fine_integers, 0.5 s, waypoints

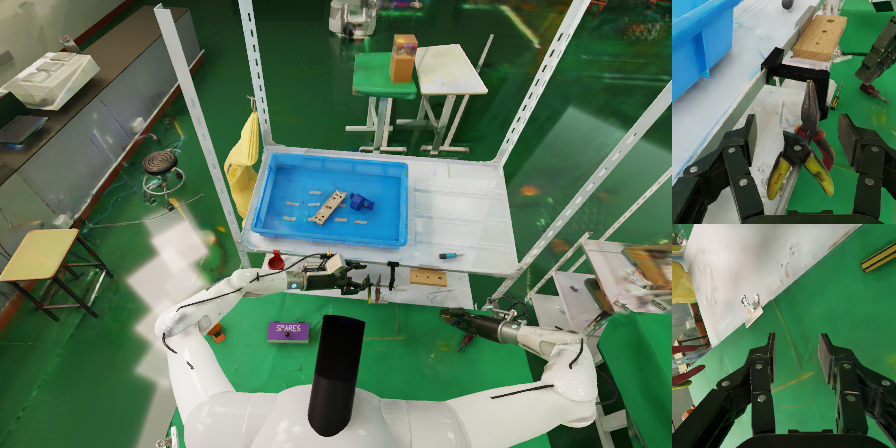R 448 -402 133, 53 49 -70, -39 -59 -71, 35. L 511 -108 276, 30 -90 -31, -95 -30 -5, 65. Camera -117 1 1281, 65 1 -76, 4 -100 3
44789,-40224,13344,-22673,7664,-4863,3480,51108,-10777,27612,16906,-12824,12697,6469

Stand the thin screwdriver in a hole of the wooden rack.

47103,-42270,10583,-22593,14748,-1938,3554,51054,-10794,27711,16848,-12809,12664,6560
